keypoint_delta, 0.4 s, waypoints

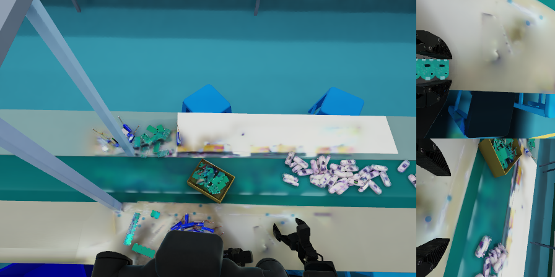R 389 1311 188, -18 65 74, 97 0 24, 105. L 180 1416 21, 51 86 4, 9 -1 -100, 38. Camera 1457, 1 90 44, 100 -1 0

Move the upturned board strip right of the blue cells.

R500500500500500500500500500 L507518504497502485498500516
